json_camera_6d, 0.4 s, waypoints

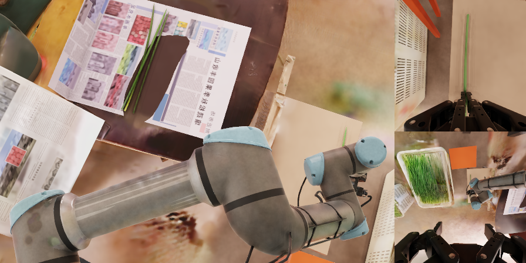R 438 202 738, 18 -16 97, -90 -43 10, 88. L 426 136 1489, 0 28 96, -96 -28 9, 6. Camera 1363, 0 -29 -96
{"right": {"position": [0.438, 0.202, 0.738], "rotation": [-0.397, 0.890, 0.226, -0.899, -0.426, 0.097], "gripper": 0.088}, "left": {"position": [0.426, 0.136, 1.489], "rotation": [-0.293, 0.917, -0.270, -0.956, -0.280, 0.087], "gripper": 0.006}}

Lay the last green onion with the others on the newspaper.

{"right": {"position": [0.438, 0.202, 0.738], "rotation": [-0.397, 0.890, 0.226, -0.899, -0.426, 0.097], "gripper": 0.088}, "left": {"position": [0.323, 0.030, 1.379], "rotation": [-0.293, 0.917, -0.269, -0.956, -0.279, 0.088], "gripper": 0.006}}
